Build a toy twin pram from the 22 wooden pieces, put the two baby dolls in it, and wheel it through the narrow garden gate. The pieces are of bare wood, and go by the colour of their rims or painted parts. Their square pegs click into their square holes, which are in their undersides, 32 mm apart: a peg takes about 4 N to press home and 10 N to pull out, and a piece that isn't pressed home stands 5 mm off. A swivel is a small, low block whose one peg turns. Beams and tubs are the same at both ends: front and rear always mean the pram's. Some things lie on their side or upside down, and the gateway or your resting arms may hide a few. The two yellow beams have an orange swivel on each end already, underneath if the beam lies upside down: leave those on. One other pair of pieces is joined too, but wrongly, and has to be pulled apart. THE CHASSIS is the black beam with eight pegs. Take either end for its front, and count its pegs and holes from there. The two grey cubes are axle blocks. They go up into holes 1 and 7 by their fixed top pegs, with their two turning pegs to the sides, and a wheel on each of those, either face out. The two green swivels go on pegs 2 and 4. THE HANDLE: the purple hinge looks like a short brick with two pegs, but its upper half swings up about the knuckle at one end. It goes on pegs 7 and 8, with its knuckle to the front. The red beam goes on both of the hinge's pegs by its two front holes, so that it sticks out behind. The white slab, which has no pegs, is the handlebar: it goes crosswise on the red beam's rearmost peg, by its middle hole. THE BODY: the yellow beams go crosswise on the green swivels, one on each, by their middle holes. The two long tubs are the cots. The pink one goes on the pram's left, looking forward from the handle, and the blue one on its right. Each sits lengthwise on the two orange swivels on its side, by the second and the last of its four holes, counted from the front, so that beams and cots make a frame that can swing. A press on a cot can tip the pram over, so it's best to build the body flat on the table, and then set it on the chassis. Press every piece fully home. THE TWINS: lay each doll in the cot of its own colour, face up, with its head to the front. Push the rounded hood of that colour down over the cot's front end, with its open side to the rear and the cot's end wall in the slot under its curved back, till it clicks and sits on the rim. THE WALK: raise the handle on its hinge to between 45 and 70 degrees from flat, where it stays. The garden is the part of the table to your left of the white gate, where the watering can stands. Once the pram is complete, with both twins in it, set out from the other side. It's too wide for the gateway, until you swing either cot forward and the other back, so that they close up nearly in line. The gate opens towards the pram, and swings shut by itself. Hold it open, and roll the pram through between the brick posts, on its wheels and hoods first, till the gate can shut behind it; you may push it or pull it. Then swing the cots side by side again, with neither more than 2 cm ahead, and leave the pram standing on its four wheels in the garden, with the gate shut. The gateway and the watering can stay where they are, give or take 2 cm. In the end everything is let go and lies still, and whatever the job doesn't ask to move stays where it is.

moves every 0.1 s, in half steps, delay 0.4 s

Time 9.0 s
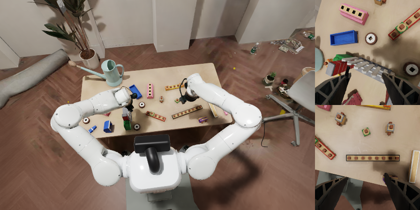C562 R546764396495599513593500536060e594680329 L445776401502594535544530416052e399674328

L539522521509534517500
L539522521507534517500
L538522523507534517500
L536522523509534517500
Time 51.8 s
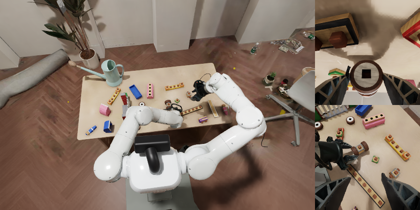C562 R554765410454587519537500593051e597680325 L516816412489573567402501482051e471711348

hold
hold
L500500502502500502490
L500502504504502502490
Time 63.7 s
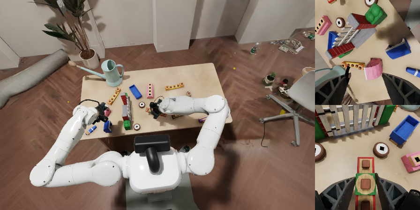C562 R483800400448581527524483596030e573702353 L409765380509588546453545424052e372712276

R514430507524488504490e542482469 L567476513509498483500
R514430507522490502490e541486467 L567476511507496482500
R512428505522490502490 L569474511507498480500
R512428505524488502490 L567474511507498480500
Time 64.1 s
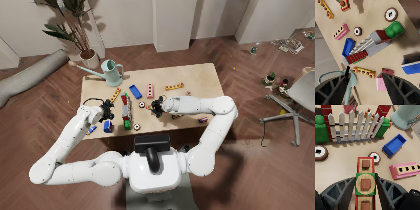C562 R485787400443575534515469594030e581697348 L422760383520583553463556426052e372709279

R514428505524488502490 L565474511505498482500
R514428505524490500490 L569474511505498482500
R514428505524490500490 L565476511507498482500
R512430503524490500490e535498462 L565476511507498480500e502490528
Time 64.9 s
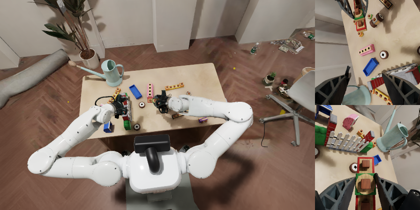C562 R490761401436562546499440580030e593690336 L448749389538568563485571431052e372701289

R491458519524492500490 L567478511505500482500
R483484519514494499490 L557496520505500484500e512500549
R478504522508498499490 L546510527505500486500e512508549
R478512520 L536514527501500488500
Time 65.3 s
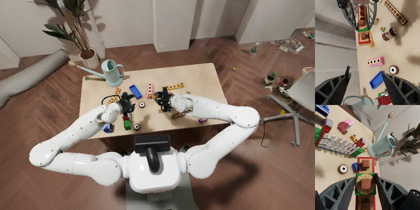C562 R490750403433554551495428569030e596690332 L462744392546559566498575434052e374699296

R483510517e486510521 L528510522501500490500
R489504513e493512514 L517508515
R495502508 L513510511
R500500504 L511508511
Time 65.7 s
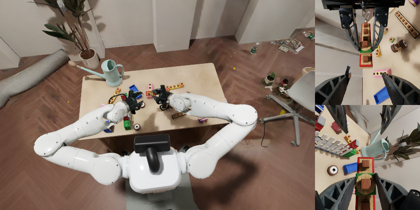C562 R486749406432551553492423563030e594689334 L472744397552552568506577437052e376698305

R502496504 L509510511
R502496504 L509510511
R502496506 L509508511
R502496504 L507508511
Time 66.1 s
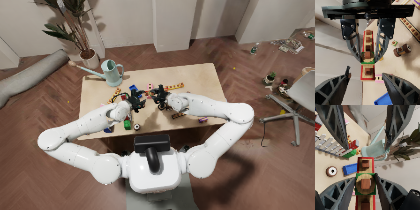C562 R485750407432551553492423564030e593690336 L475745399553550569508578437052e377698309

L507508511
L506504504
hold
hold
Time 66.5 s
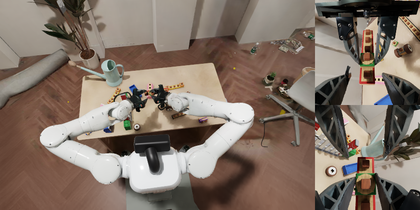C562 R485750407432551553492423563030e593691336 L476747402553550569508578437052e379698312

hold
L507508513
L512514523
L510516523500502502500
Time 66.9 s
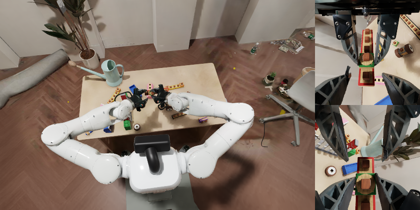C562 R485750407432550553492423563030e593690336 L477747403553550569508577437052e380698315

L509512517
L509512515
L509512511
L507510511
L507508511
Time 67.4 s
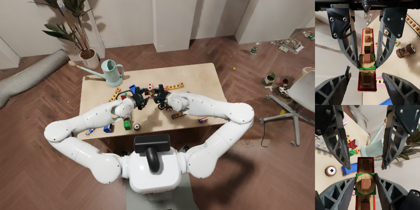C562 R485750407432550553492423563030e593690336 L479750407553551568507578437052e382698318

L509508511
L507508509
L504504504500500500460
L500500502500498500460
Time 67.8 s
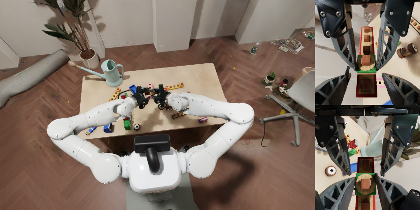C562 R485750407432550553492423563030e593690336 L481752409553551568506578437052e384698321

L500500500500500500462
L500500500500500500470
L500500500500500500470
L500500500500500500470
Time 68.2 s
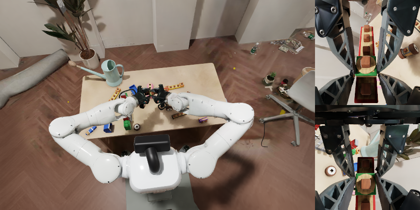C562 R485750407432550553492423563030e593690336 L482752410552551568507578437031e385698323

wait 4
R500498498 L500502502
R500498496 L500504504
R500496494 L498506506
R501494492 L495506508
R499492492 L493508510
R497490490 L489510511
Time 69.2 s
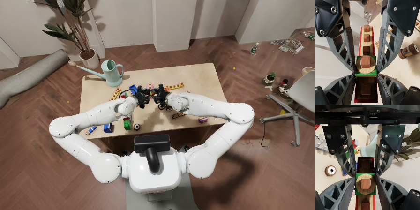C562 R485750407433551554492423563030e593690336 L482753410553551568507578437031e385698323

R495490488 L487510513
R497490490 L491508511
R504492494 L497506508
R504492494 L497508508
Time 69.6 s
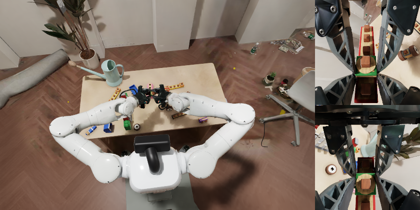C562 R486750407433551554493423563030e594690335 L483753410554550568506578437031e385698323

R505492492 L497510510
R505490490 L497510512
R505492492 L497508510
R504494498 L498504504
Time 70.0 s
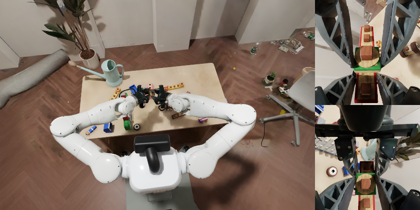C562 R486748405432550553492423563030e594690334 L481754412553551568507578437031e385699324

hold
hold
hold
hold
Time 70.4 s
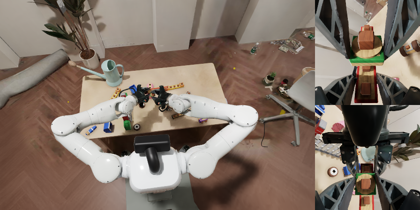C562 R486746403432550553492423563030e596690333 L480756414552551568507578437031e386699324

R513484483498500500490 L472506502498498502490
R527468464494500500490 L441510506496498504490
R524468470 L443508508
R513504483490500497490 L444496496493496508490
R505542482480500495490 L439490480489496511490
R505558484478500494490 L431482479491494511490
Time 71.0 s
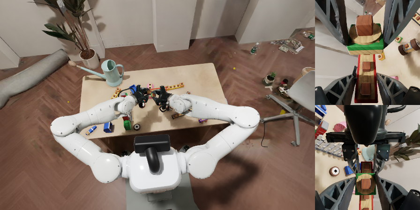C562 R489744399432552552491425565030e597690330 L476757414552553567506577436031e384699322

R501566490478500494490 L432486473489494509490e474506446
R496572494476500494490e484518531 L434484467489494509490e474510444
R494576496476498494490e479522535 L436480467491494509490
R494578496476500494490 L438484467491494511490
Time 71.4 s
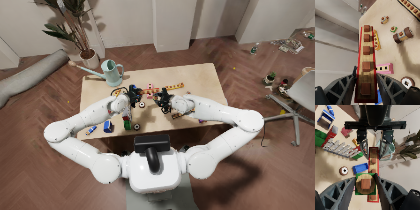C562 R490747395433558547490431571030e599690328 L465757412547559566503573432031e380698315

R494576496476500492490 L434490467491494511490
R492576495476500492490 L434492465489494511490
R492576495478500492490 L434494465489494511490
R494578494478500492490e471532534 L436494467491494511490
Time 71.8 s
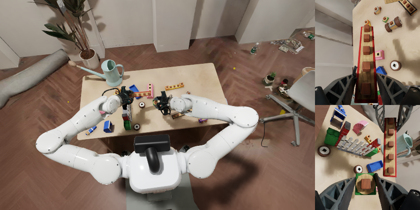C562 R490763394436568535487445582030e595693334 L450754405539568562500567426031e375699304

R494576494476500492490e472536532 L434498465491494511490
R494576496476502494490 L434500465491494511490
R492576495476500492490 L436504465489494509490
R492576495478500492490 L436506465489492509490
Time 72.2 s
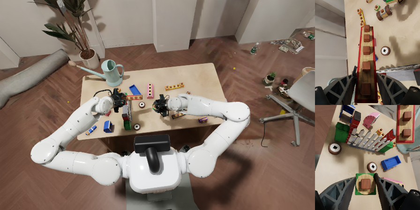C562 R489775393439575525485457589030e590695340 L438754398531575558497562421031e373700295

R492576495478500492490 L436512467491492511490
R494578494476500492490 L438518469491494511490
R492576495478502492490 L440522468491494511490
R494572496481502491490e460548521 L444528470491492511490
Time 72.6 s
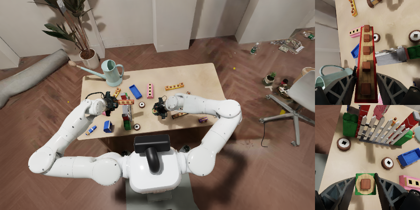C562 R487789392443581513484473595030e584701347 L425755391522582553496555417031e372704287

R494564494480500493490e465546517 L454532475491494509490
R494554498484500495490 L466530477493496508490
R496544500488500495490 L469526482494496506490
R496530498492500497490 L481518487496498504490
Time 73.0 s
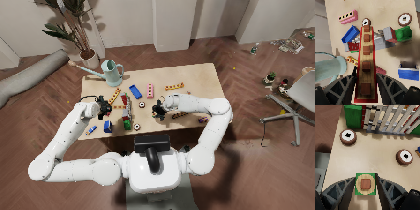C562 R486805391448585499483491598030e575708352 L410759384511587548496549413031e372707281

R498526500494502498490 L483514489496498504490
R500524500 L485514489
R500522498 L487514491498498502490
R500520498 L486512493498496502490
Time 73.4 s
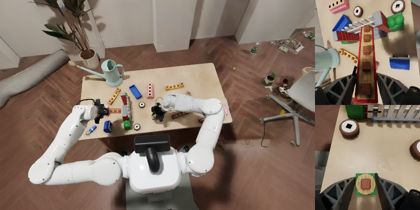C562 R486814390450586492483500599030e569714355 L405764381506589545495545411031e372709278

R500518500498500500490 L488510495498498502490
R502518502 L488510493498498502490
R502518500 L486510493496498502490
R500514498498500498490 L490508493e500492498
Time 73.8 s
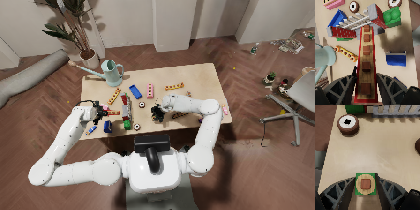C562 R485817390451587490484502599030e567716355 L402767379504590544495544410031e372710276

R500508500 L496504498
hold
L500496502
hold
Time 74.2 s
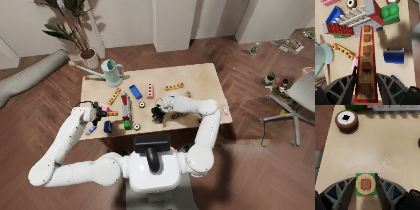C562 R486820390451587489484503599030e566717356 L400769378502591542496542409031e372710276

hold
hold
hold
hold
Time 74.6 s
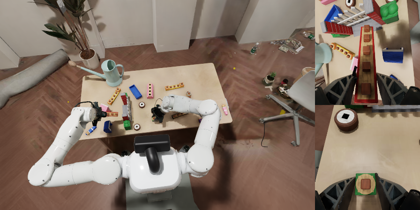C562 R486820390452587489484503599030e566718356 L400769378502591542496542409031e372709276

R500504500502500502490
R500510500504498504490
R502510500
R504508500
R502506502
R502506502
R500506502
R500500500
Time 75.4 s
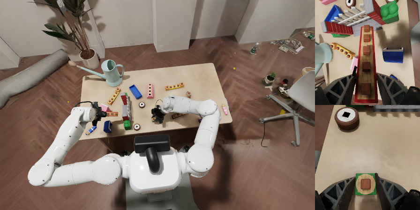C562 R485822390450586490483502599030e566719356 L400769378502591542496542409031e372709276

hold
R500498500
hold
hold
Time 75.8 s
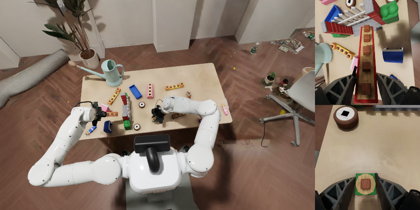C562 R485822390450586490483502599030e566719356 L400769378502591542496542409031e372709276

R500498500500500500516
R500500500500500500516
R500500500500500500514
hold
hold
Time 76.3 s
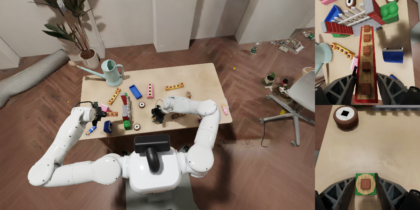C562 R485822390450586490483502599031e566719356 L400769378502591542496542409031e372709276

hold
hold
hold
hold
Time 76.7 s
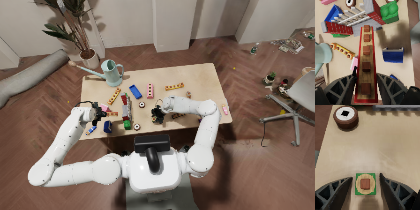C562 R485822390450586490483502599045e566718355 L400769378502591542496542409031e372709276

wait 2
R502466500 L510468501
R502432500502498500500 L520436499
R503430510512492501500 L548442505
R509450515518486499500 L566470503
R513464513520484497500 L578486498
R509476509514490499500 L550490500
R515482513512492499500e519492491 L552496500498502496490
R527486520516488497500 L564498501495500488490
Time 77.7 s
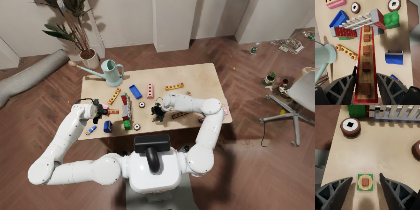C562 R486812390451587492479497598045e570713355 L405760378502591542497542409031e372708279

R530482524518486497500 L576498500493502485490
R521488516512490499500 L546498501497500490490
R521490518512490499500 L546506501497500490490
R529492520516488497500 L562514499495500486490
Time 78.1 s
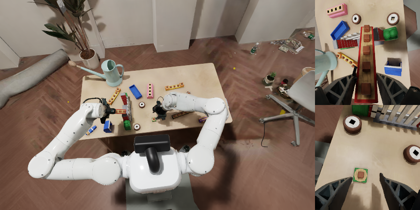C562 R489808393453588498471487595045e573709354 L418759378505591540498540409031e372705285

R534490527518486495500 L572516499493502485490
R523492518512490497500 L546512497495502492490
R521492518512492497506 L544516499495500492490e504510528
R527494520516488495506 L558524500493498485490e508514535
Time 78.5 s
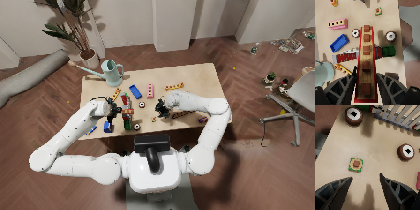C562 R495805398455589504461476589045e576706352 L432759378515592537502537407031e372703292

R534494525518486495500 L572526499493500483490
R523496518512490497500 L544518501495500490490
R523496518510490497500 L542522499495502490490
R528496522514486495500 L554530502493500485490
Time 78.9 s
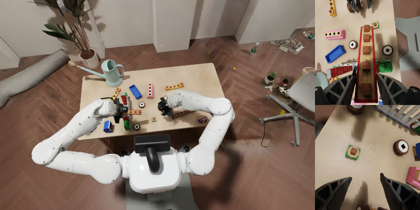C562 R500804402457590510453468582050e578704351 L443763377524592532505532405031e374702298

R538496529519486493500e519502489 L564536497491500485490
R525496520512492495500e515504491 L542524499495500492490
R523498518510492497500 L540526499495500490490
R527498520515488493500 L552534500493500485490
